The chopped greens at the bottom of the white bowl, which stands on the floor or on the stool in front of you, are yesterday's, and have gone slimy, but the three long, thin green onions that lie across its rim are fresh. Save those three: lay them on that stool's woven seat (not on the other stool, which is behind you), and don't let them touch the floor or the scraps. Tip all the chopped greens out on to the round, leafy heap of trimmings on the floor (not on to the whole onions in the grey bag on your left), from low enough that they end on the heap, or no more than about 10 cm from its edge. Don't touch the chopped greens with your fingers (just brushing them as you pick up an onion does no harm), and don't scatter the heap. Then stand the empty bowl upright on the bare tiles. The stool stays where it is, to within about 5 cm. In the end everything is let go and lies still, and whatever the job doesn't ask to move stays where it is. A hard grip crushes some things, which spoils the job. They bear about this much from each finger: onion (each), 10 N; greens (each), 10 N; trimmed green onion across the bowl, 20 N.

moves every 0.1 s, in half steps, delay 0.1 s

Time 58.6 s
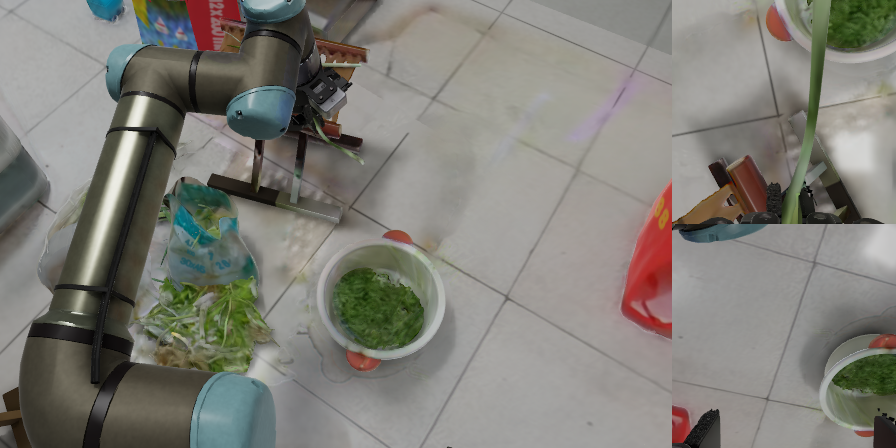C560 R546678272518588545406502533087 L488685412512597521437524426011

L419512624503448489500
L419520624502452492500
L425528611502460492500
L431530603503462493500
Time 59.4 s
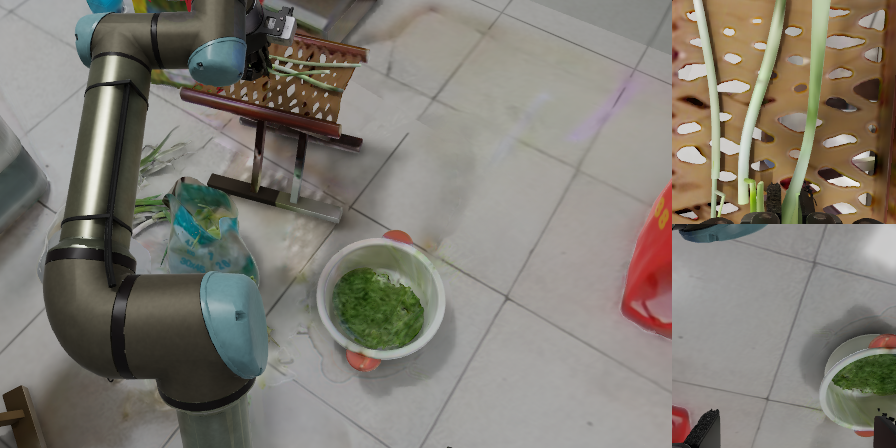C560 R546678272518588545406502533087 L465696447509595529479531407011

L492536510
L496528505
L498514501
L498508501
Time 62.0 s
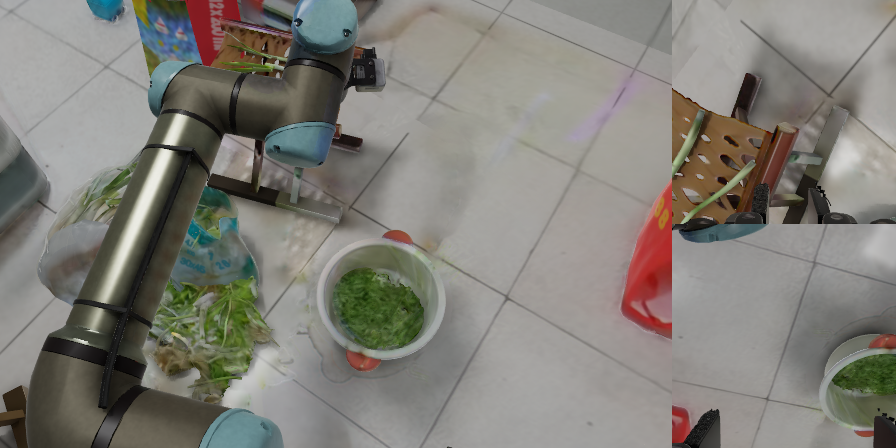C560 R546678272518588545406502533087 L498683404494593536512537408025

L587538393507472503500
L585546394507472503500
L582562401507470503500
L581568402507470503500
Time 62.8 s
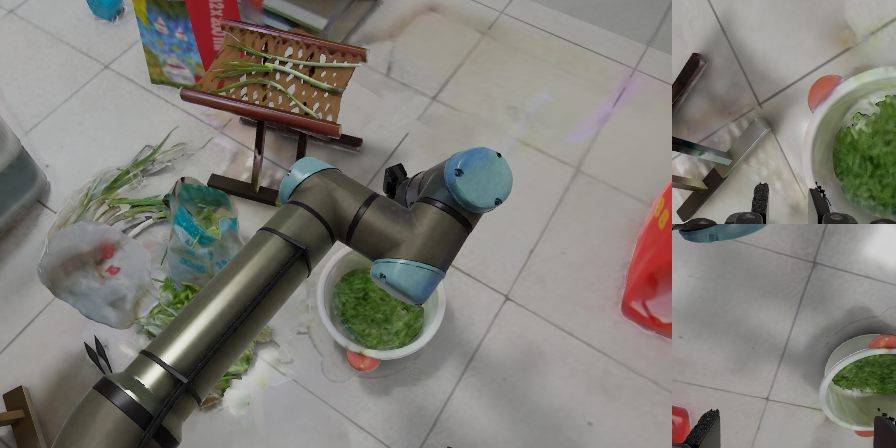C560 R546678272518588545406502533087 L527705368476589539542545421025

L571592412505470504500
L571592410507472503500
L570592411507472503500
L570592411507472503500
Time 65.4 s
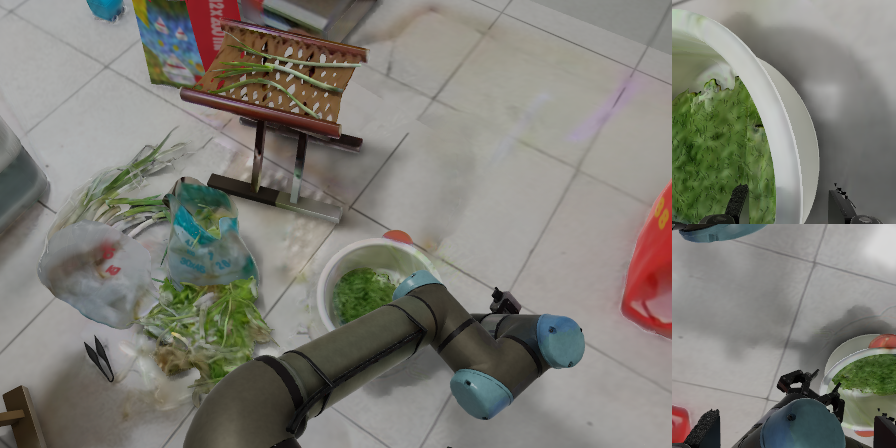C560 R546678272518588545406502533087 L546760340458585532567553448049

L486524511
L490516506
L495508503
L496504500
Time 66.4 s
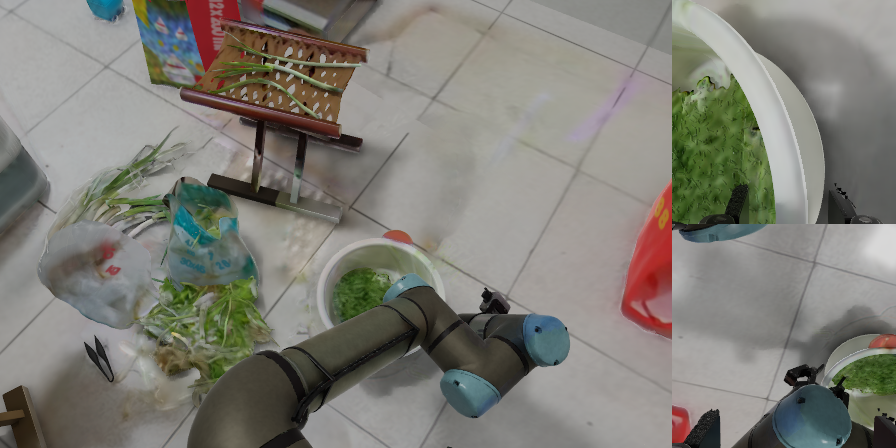C560 R546678272518588545406502533087 L543764341458585532567553448049

L501500502500500500460
L500500500500500500468
L500500500500500500484
L500500500500500500483
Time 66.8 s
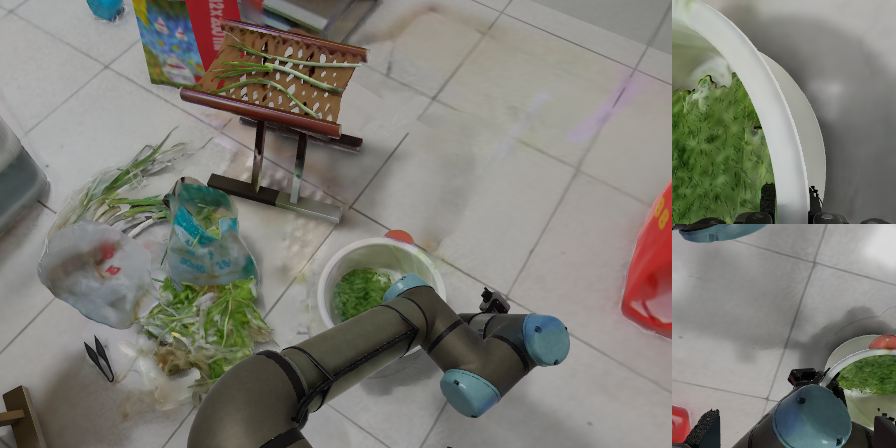C560 R546678272518588545406502533087 L543764341458585532567553448017

L500500500500500500484
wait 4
L500494500
L500488500
L500472500
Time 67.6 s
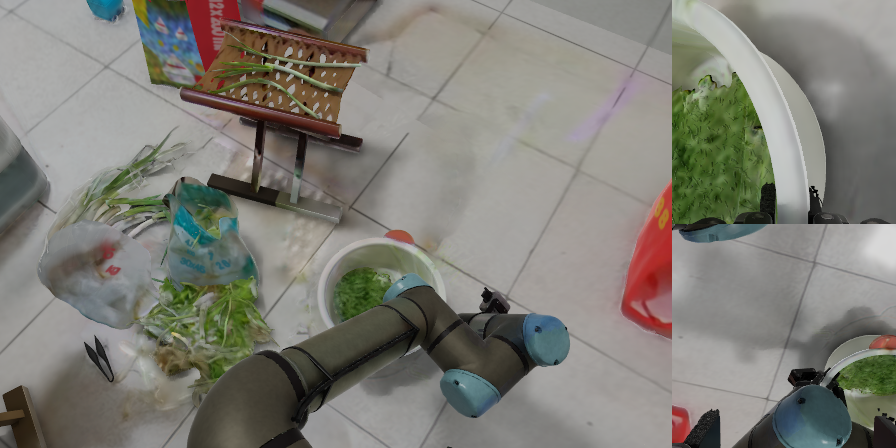C560 R546678272518588545406502533087 L543763341457585532567553448017

L501460502503500501490
L501446502
L501442502504500502490
L503452501
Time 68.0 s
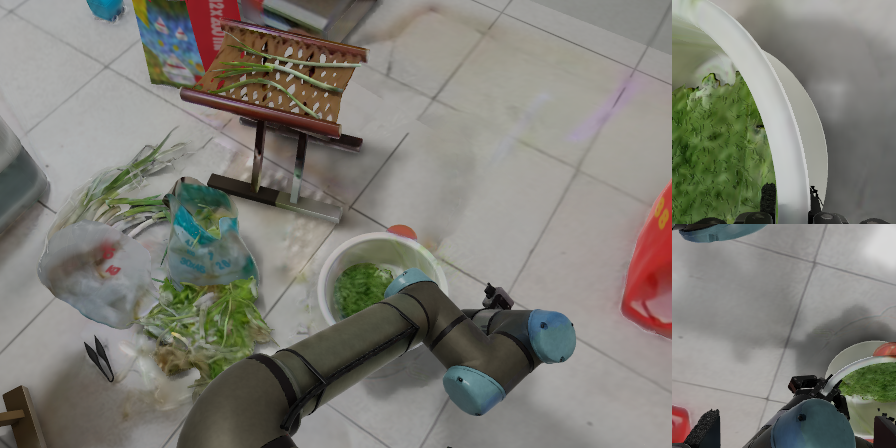C560 R546678272518588545406502533087 L543755341457584533566554448017

L503466501502500503490
L500484500
L501490502
hold
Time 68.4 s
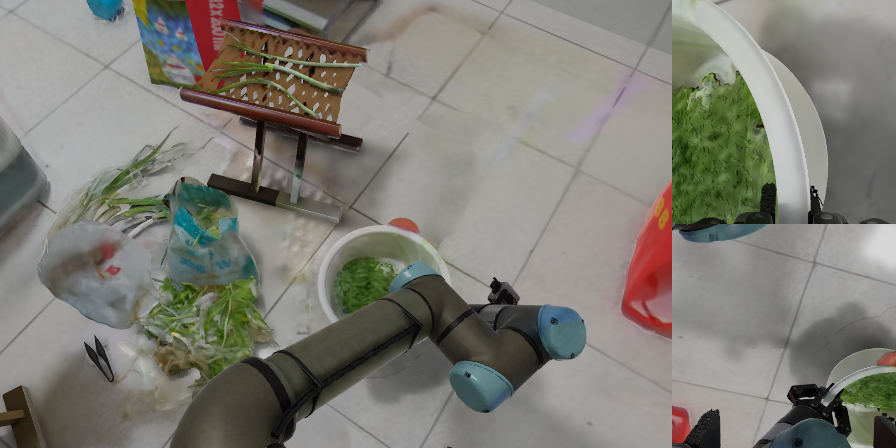C560 R546678272518588545406502533087 L543751341456583533565555449017

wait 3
L491492496499502498490
L479486492497504495490
L450466479490510487490
L427452472485514483490
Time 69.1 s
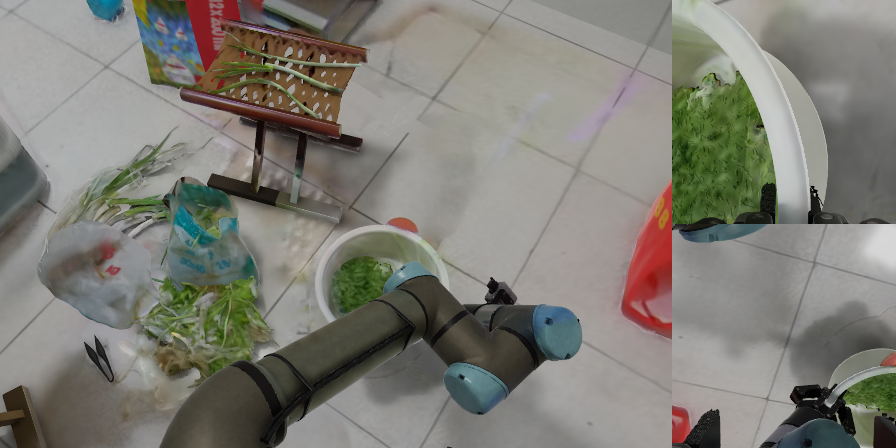C560 R546678272518588545406502533087 L540749340459585533566552446017

L401436460479518477490
L389432455475520475490
L381430451473524472490
L381432451472524470490
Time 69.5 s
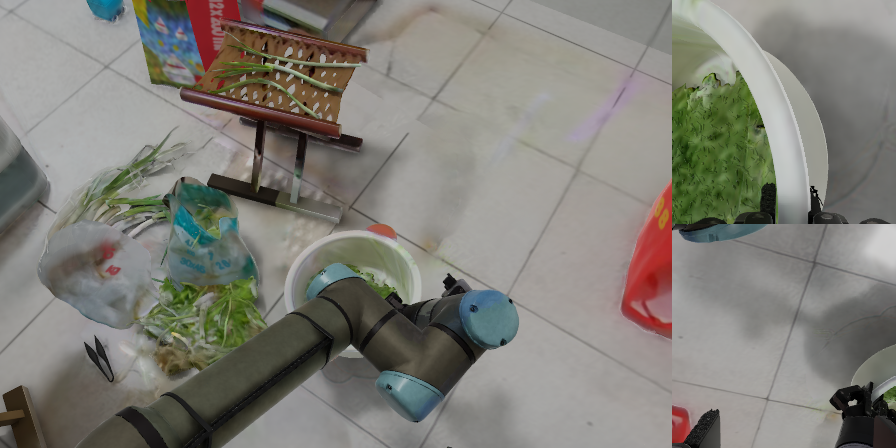C560 R546678272518588545406502533087 L521736332476594523565533431017

L378436450471526468490
L377440451470526469490
L376444449469528468490
L376448449468528466490
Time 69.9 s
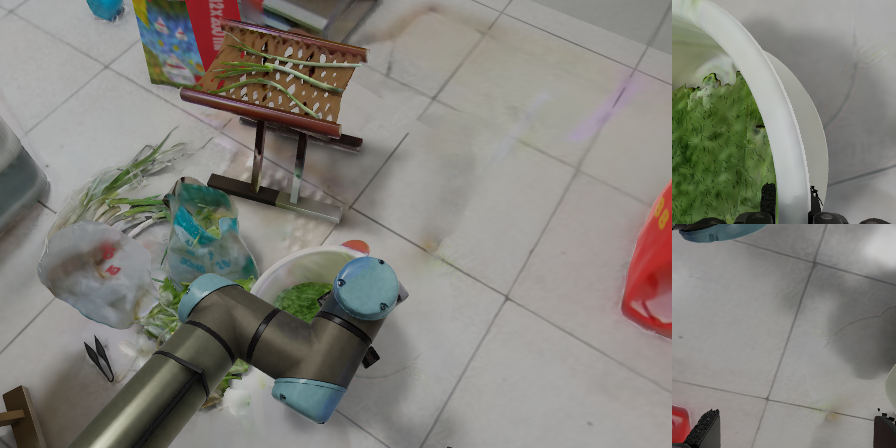C560 R546678272518588545406502533087 L498725323498600507556507417017

L379456447469528465490
L383462450469528465490
L388468451469528465490
L389470455468528466490
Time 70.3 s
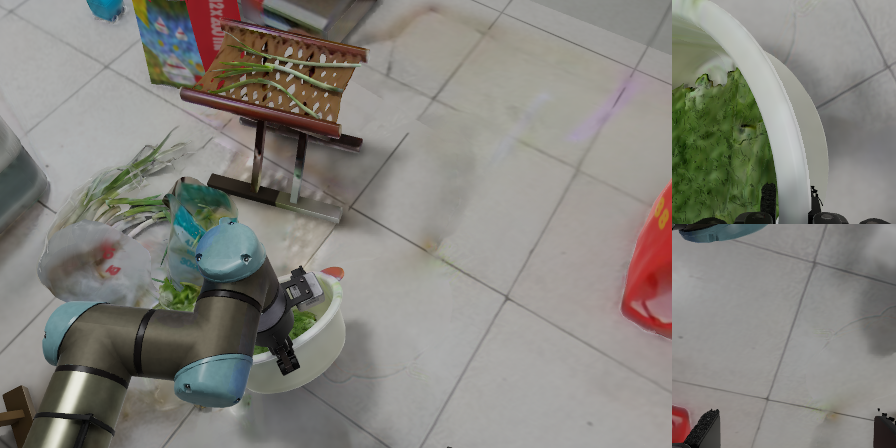C560 R546678272518588545406502533087 L476718313519597485539479410017

L391472456470528467490
L391474456470528467490
L401476460471526468490
L409478466473522472490
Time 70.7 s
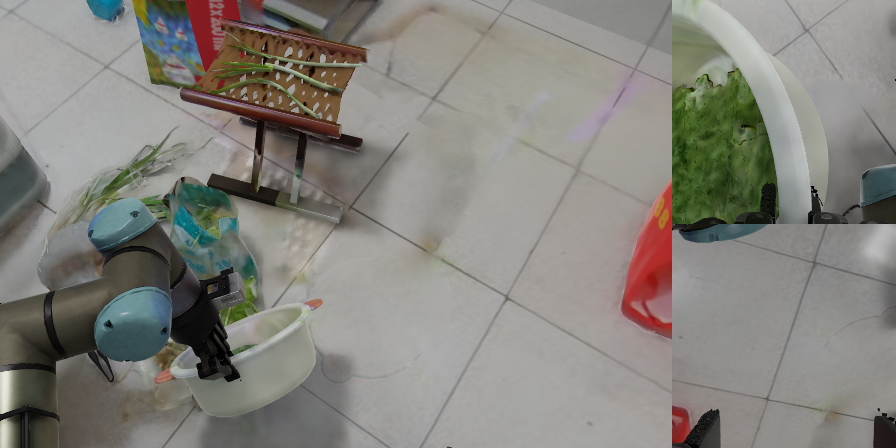C560 R546678272518588545406502533087 L457713305534586463516456412017

L428480481475518478490
L440482494476514480490
L458486516475508482490
L468486531475504485490
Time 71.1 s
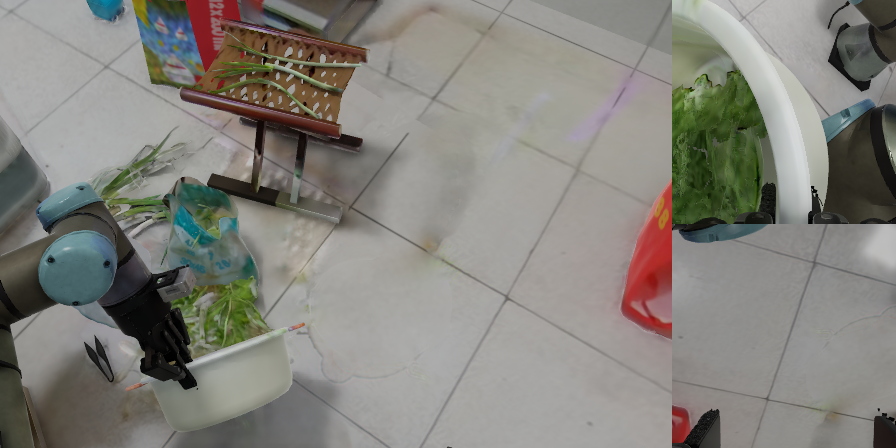C560 R546678272518588545406502533087 L445709303541574446501441419017

L476488545474500488490
L478486549473500491490
L480488552473500491490
L481488554472500489490
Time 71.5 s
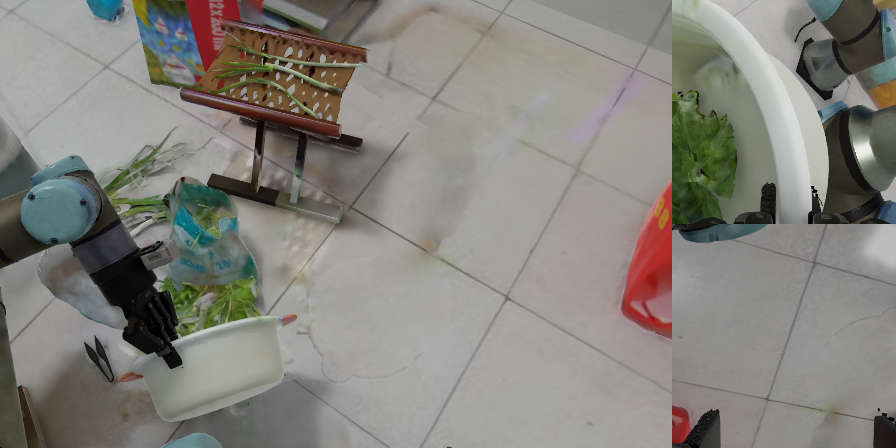C560 R546678272518588545406502533087 L441707312545561435496429430017

L481490554472500489490
L481490554472500489490
L480490556472500489490
L479490557472500489490
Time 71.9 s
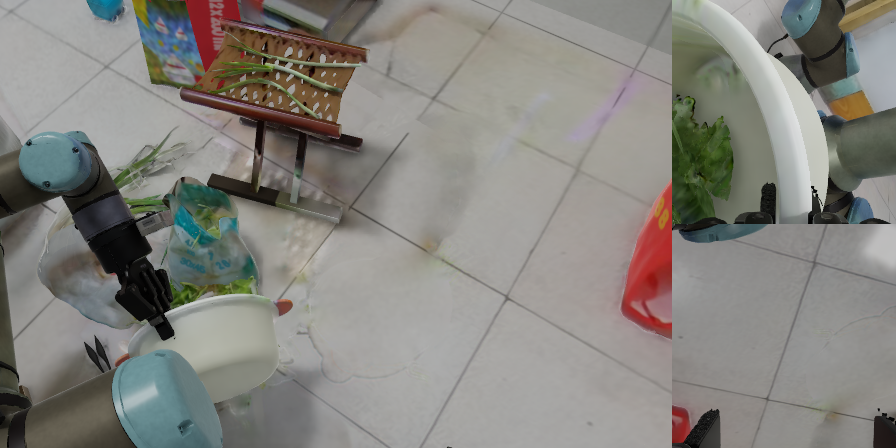C560 R546678272518588545406502533087 L437705322548546425491418444017

L480490559472498489490
L480490559473500491490
L480490559472500489490
L479488557472500489490
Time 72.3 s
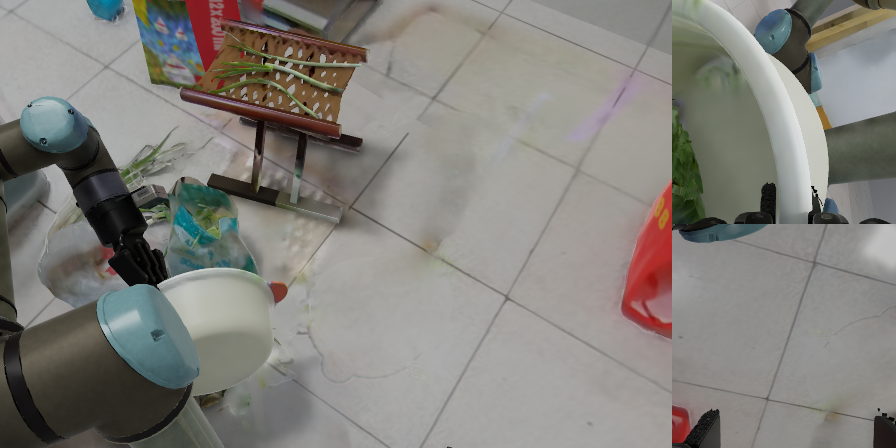C560 R546678272518588545406502533087 L433703332551529419485410458017

L479486555472498489490
L481484554473498491490
L482484551473500491490
L482484548472500489490
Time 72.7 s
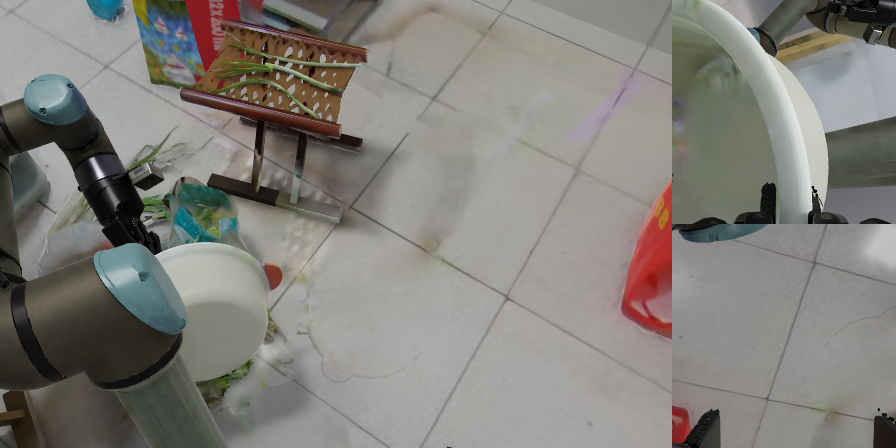C560 R546678272518588545406502533087 L429700342553512416479406474017

L483484545472500489490
L485484544472500489490
L487488541475500490490
L489490535478500490490
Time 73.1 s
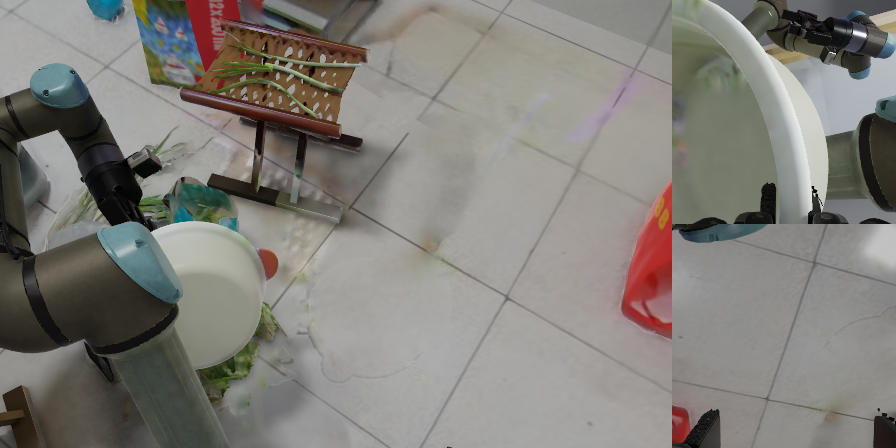C560 R546678272518588545406502533087 L426697350552494415473404490017

L491494524484500493490
L494496518489500497490
L498500508
L500500504
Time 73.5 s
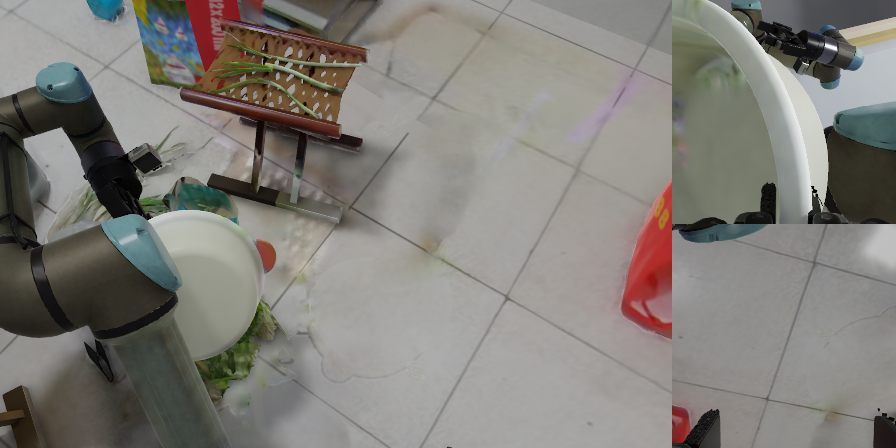C560 R546678272518588545406502533087 L425696353552486416470405498017

hold
hold
L505496490505498501490
L510490478511498503490
L522476447527500509490
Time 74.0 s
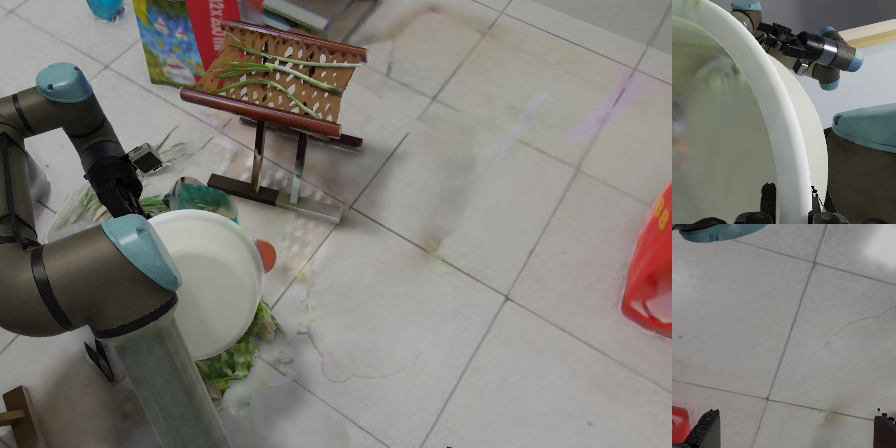C560 R546678272518588545406502533087 L426695352553488416471404495017

L530464423537500515490
L541460391550500521490
L547462378555500521490
L552474366556500520490
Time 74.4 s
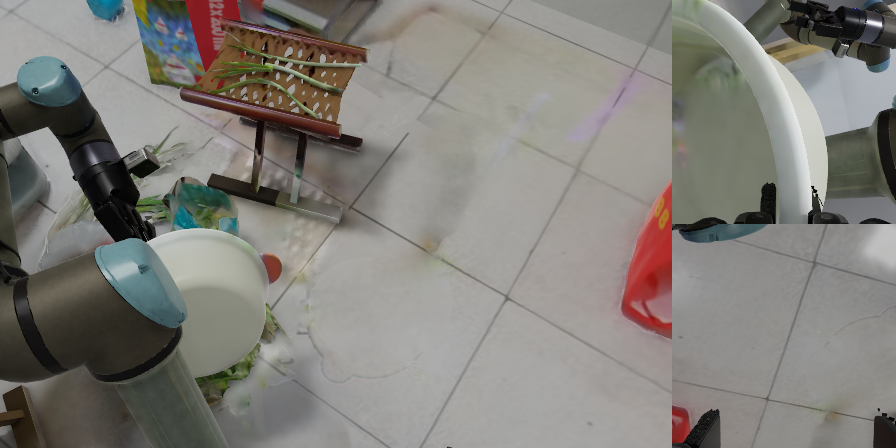C560 R546678272518588545406502533087 L432689335552518417482407469017

L552482366554500519490
L551498364552500520490
L551504364553500522490
L551516368556500522490
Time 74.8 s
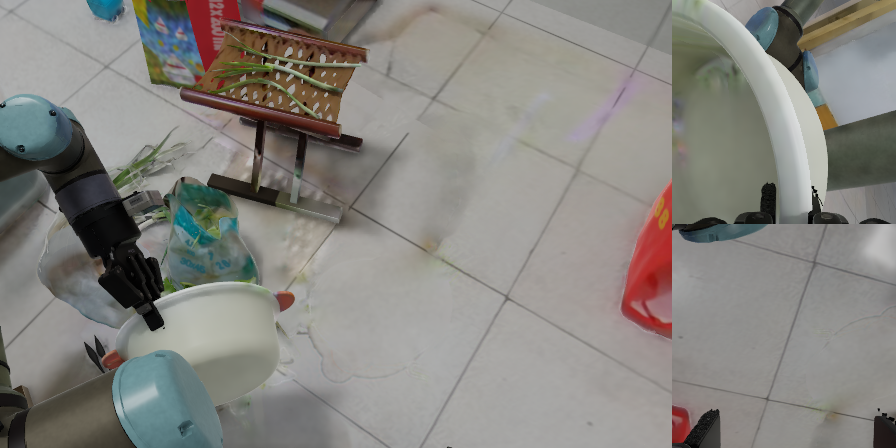C560 R546678272518588545406502533087 L442687310548551428492421439017

L547522373557500521490
L563540415560502522490
L576554451564504520490
L598566496566506521490
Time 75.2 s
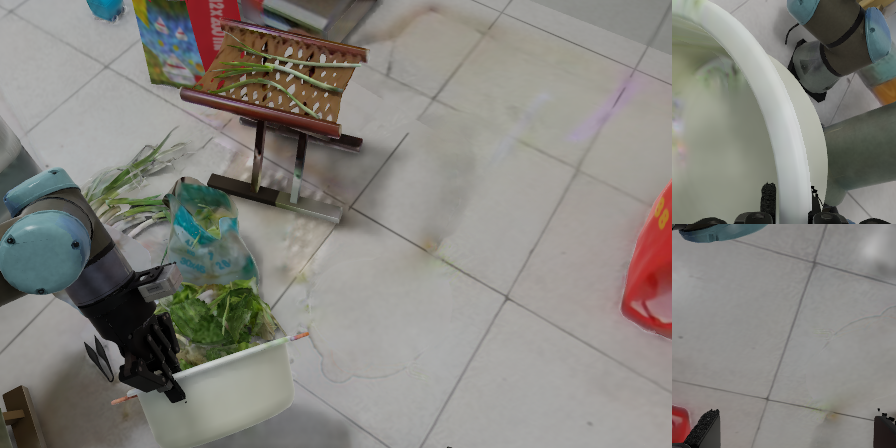C560 R546678272518588545406502533087 L453694293538580453501449414017

L602568510565508519490
L611574524564508520490
L610576527563508518490
L607578526559506516490
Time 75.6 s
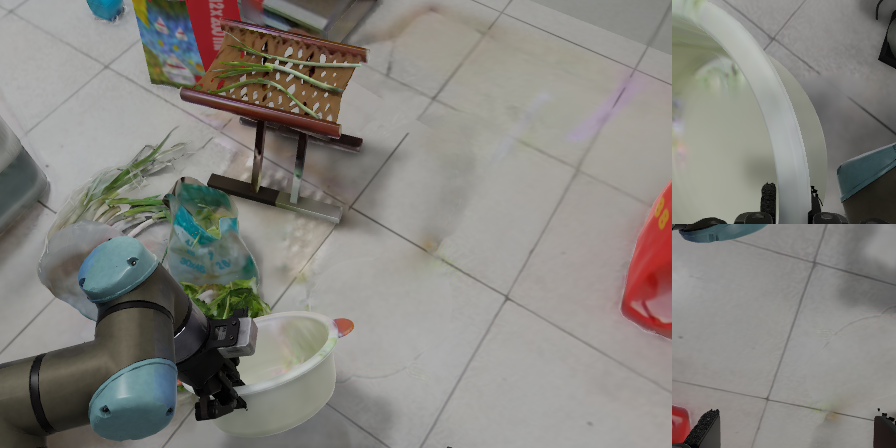C560 R546678272518588545406502533087 L472707296525596488500488401017

L602578525553506514490
L594580524545506512490
L592582524542506512490
L592588524540506511490
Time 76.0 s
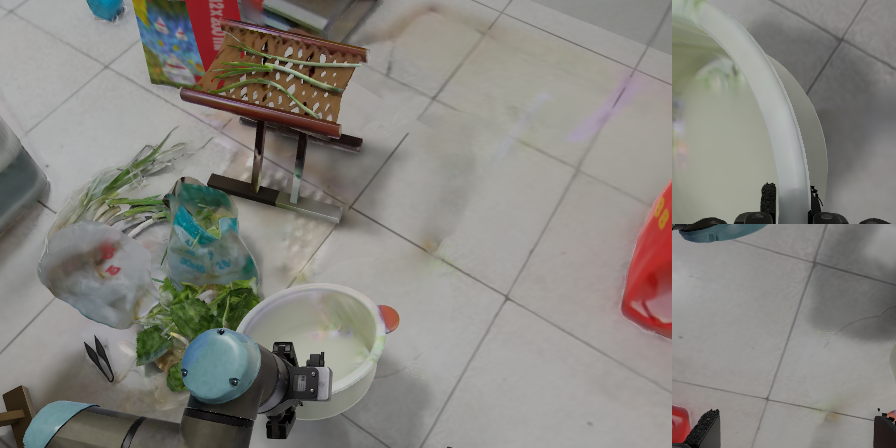C560 R546678272518588545406502533087 L490721301517597518496519402017

L593594523540506511490
L593598523538504512490
L592600521537504510490
L580598519531504509490
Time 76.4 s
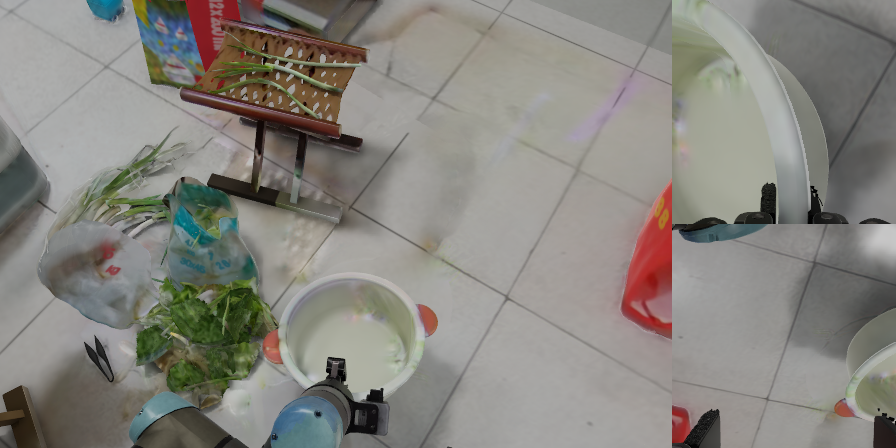C560 R546678272518588545406502533087 L507739305511591541491542410017

L569596517526504508490
L547588511518502506490
L535582507514502503490
L516566504508500502490
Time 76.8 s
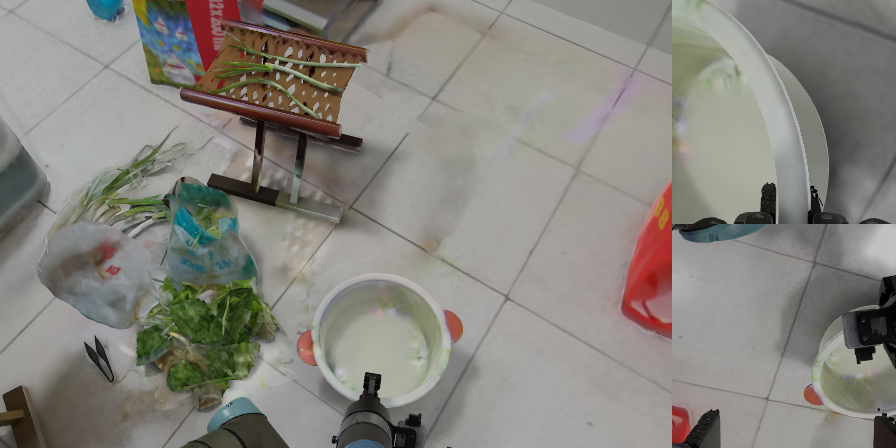C560 R546678272518588545406502533087 L517755308509585552487553416017

L511556503
L503536501
L500526500
L500510500
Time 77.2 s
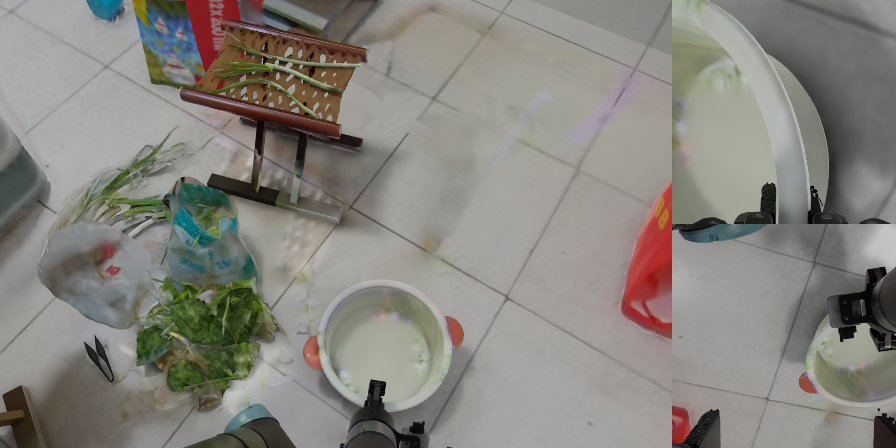C560 R546678272518588545406502533087 L519763308508584554487554417017

L500504500
hold
hold
L500500500500500500540
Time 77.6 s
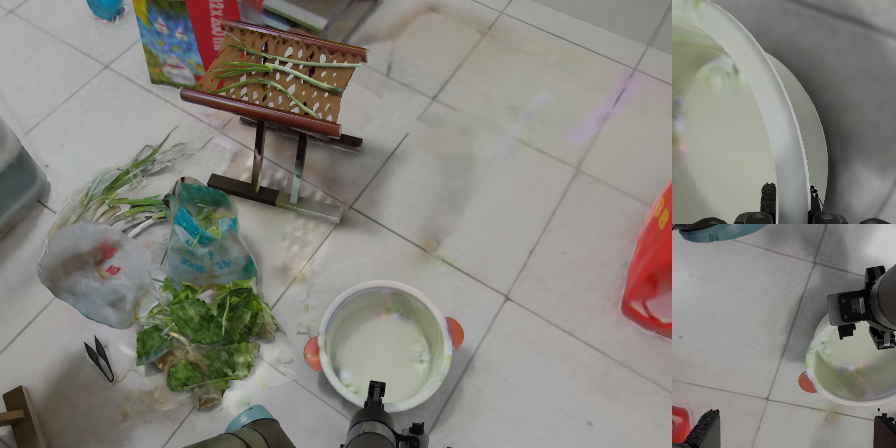C560 R546678272518588545406502533087 L519763308508584554487554417017

L500500500500500500540
L500498500500500500540
L500498500500500500540
L499490494500500500540
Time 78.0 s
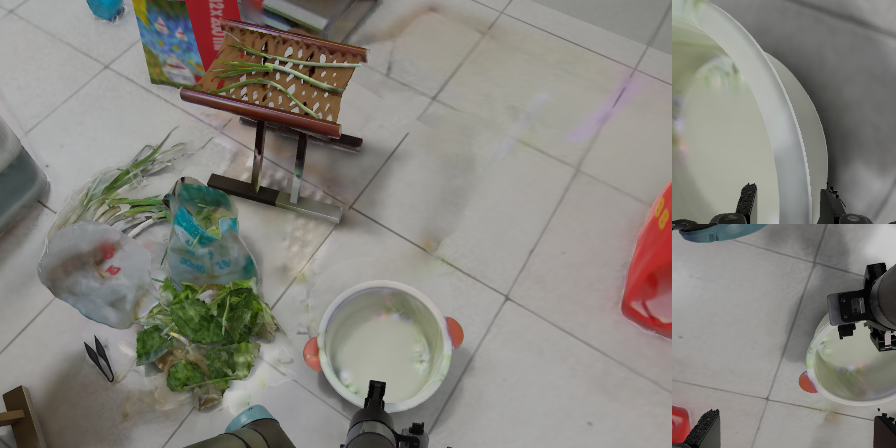C560 R546678272518588545406502533087 L519763308508584554487554417052

L498482489500500500536
L496460474500500500523
L495444465500500500511
L494426455
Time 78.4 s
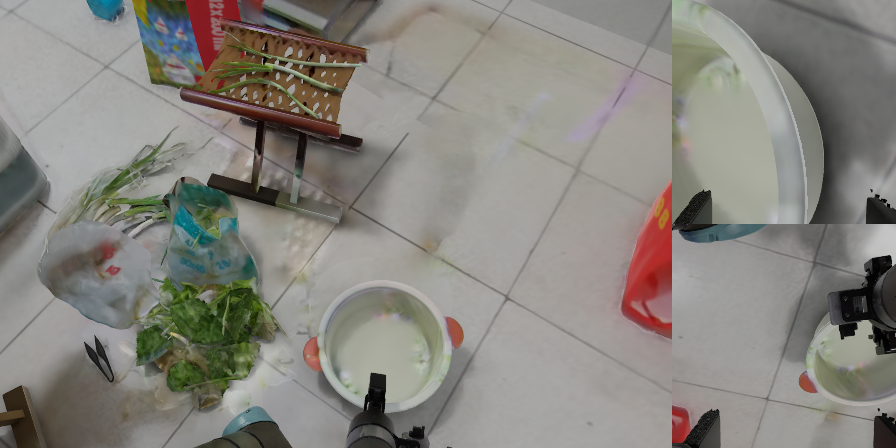C560 R546678272518588545406502533087 L518758304508584553487554417088

L492424453
L494432459
L494446466
L496464479
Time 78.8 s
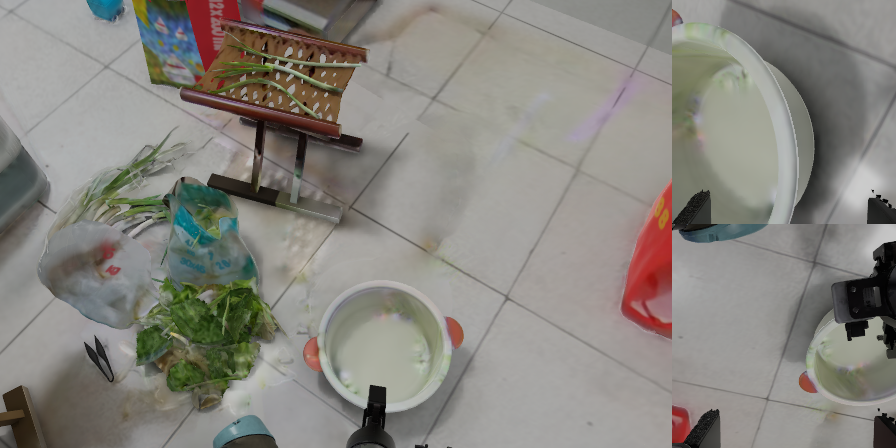C560 R546678272518588545406502533087 L517746296508584553487554417088

L498476485
L500490496
L499496498
hold
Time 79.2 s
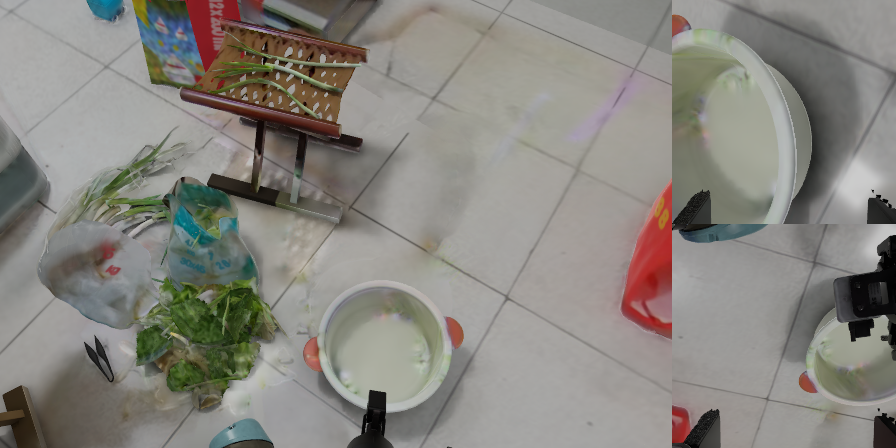C560 R546678272518588545406502533087 L516743294508584553487554417088

hold
hold
hold
hold
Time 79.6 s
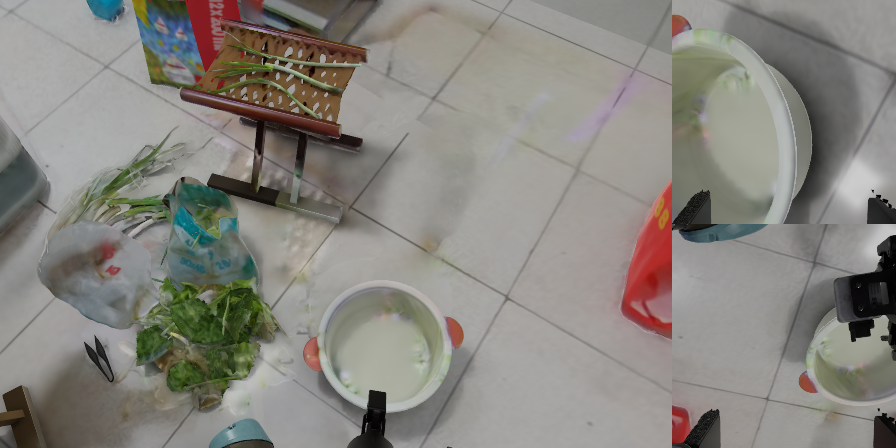C560 R546678272518588545406502533087 L516743295508584554487554417088

hold
hold
hold
hold
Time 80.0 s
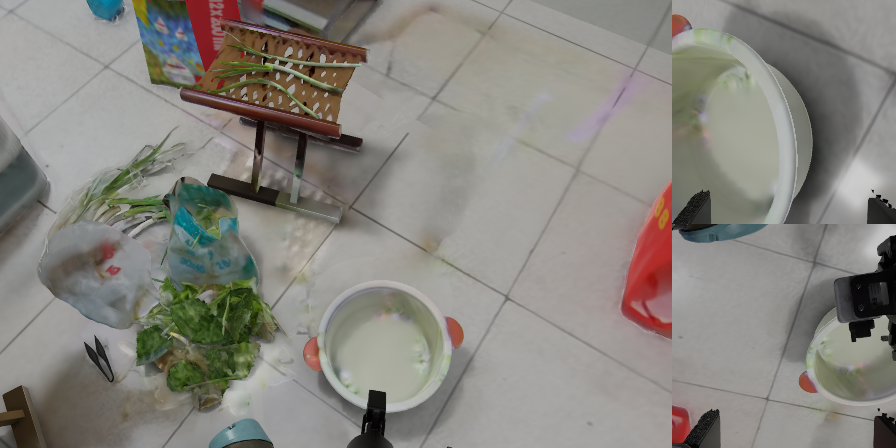C560 R546678272518588545406502533087 L516743295508584554487554417088

hold
hold
hold
hold
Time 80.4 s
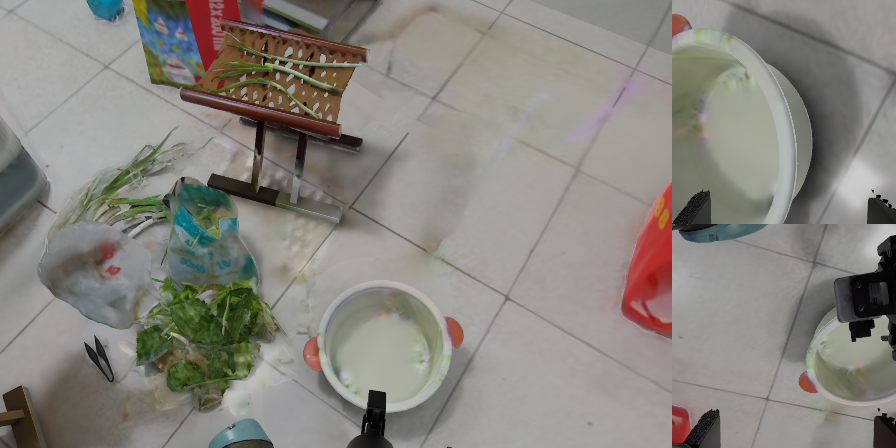C560 R546678272518588545406502533087 L516743295508584554487554417088

done
